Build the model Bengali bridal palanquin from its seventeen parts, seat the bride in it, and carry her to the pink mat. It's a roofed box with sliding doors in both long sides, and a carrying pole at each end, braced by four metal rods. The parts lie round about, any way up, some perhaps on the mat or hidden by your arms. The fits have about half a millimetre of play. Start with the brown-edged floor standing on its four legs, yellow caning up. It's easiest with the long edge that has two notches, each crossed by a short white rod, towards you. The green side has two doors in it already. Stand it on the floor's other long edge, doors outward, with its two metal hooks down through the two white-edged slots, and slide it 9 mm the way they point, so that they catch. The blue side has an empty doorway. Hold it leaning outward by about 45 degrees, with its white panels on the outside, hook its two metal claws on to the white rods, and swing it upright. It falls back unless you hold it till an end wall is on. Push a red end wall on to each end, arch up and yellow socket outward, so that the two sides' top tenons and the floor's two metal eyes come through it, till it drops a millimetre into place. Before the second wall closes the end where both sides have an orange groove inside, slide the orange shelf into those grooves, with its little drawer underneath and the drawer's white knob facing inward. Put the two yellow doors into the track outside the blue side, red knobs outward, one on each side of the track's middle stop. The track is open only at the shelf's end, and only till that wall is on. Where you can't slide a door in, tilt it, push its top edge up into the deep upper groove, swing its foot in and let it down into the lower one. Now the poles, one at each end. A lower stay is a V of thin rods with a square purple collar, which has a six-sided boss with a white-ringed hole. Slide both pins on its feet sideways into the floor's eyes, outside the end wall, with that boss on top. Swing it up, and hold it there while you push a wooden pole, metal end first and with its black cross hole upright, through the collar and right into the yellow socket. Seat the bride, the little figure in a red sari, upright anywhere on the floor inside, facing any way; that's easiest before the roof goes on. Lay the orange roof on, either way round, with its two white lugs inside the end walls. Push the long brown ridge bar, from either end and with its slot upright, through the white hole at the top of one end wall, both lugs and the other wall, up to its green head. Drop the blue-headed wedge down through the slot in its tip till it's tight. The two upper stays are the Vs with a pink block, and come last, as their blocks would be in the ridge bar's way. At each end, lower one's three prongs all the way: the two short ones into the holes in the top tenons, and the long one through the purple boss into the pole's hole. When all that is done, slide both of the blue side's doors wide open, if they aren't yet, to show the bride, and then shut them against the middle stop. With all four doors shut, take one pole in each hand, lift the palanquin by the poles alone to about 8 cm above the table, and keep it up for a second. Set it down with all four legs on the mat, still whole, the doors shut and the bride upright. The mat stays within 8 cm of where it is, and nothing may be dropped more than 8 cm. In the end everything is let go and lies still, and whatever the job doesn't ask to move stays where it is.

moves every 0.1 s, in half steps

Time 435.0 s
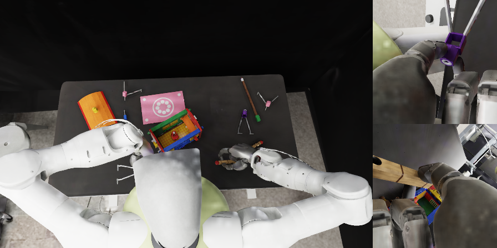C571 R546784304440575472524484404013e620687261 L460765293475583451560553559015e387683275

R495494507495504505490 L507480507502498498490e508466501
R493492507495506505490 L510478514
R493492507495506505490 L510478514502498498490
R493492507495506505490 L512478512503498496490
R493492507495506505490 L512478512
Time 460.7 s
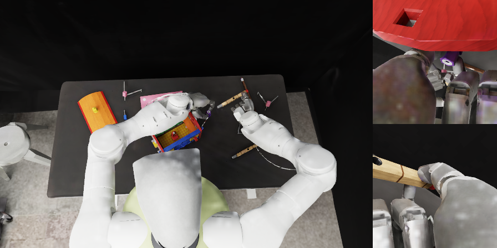C571 R571774384472501596500400501012e607700284 L532777361540591486537499593015e437710302

R498516500e498518500
R498516498e498518500
R500516498
R498512500
R498510500502500498490
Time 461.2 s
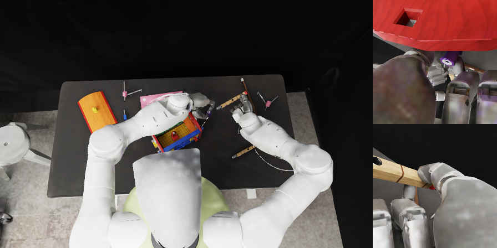C571 R571778384472500596500400500012e606703284 L532777361540591486537498593015e437711302

R498510500
R498508500
R498508500
R500504500
R498502498
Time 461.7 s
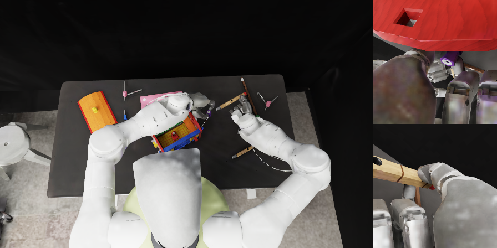C571 R570780384472500596500400500012e605704285 L532777361540591486537498593015e437711302

R494502497
R494502497
R494502497
R494502497
R494502497
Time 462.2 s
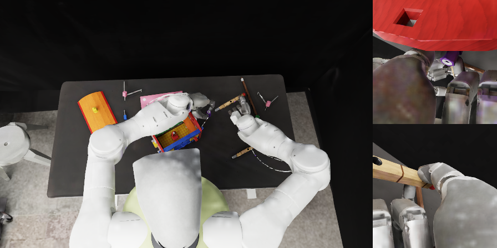C571 R569780383472500596500400500012e605705285 L532777361540591486537498593015e437711302

R494502497
R494502497
R494502497
R494502497
hold
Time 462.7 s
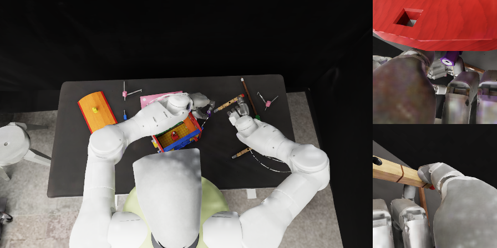C571 R568781382472500596500400500012e605705285 L532777361540591486537498593015e437711302

hold
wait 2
R496500497
R494500497
R494500497498500502490
R492498497 L500502500
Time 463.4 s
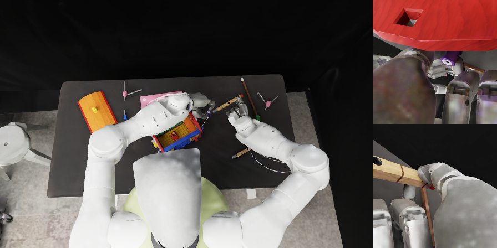C571 R566781382472500596500400500012e605705285 L532777361540591486537498593015e437711302

R494498497
R496500499
R494500499500498500490
R492500497
R494500497
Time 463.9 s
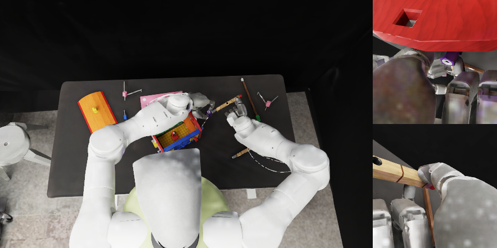C571 R565780381472500596501400501012e605705285 L532777361540591486537498593015e437711302

R494500497500500502490
R494500497
R494500497
R496500497498498500490
hold
